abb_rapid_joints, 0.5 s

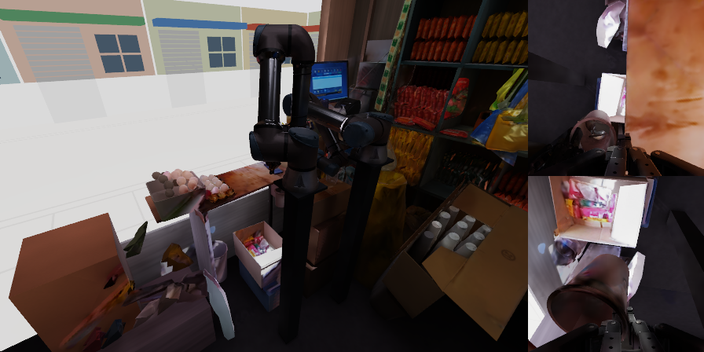R joints 97 -8 140 -233 -52 -85, 266 90 -46, 9 64 -77, -98 -6 -17, 9. L joints 52 -58 144 -175 -90 48, 360 129 75, 0 0 -100, 100 8 0, 1. Camera -638 843 717, 73 -48 -48, -55 -83 0
T_ROB_R: MoveAbsJ [96.8,-8.1,139.7,-233.2,-52.0,-85.5], vmax, fine, tool0;
T_ROB_R: g_MoveTo 9.4;
T_ROB_L: MoveAbsJ [52.2,-58.2,143.8,-175.2,-89.6,48.2], vmax, fine, tool0;
T_ROB_L: g_MoveTo 0.7;

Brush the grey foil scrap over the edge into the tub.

T_ROB_R: MoveAbsJ [99.4,-13.2,143.0,-235.1,-53.9,-80.0], vmax, fine, tool0;
T_ROB_R: g_MoveTo 0.0;
T_ROB_L: MoveAbsJ [55.2,-63.4,146.0,-172.3,-89.6,51.2], vmax, fine, tool0;
T_ROB_L: g_MoveTo 0.0;
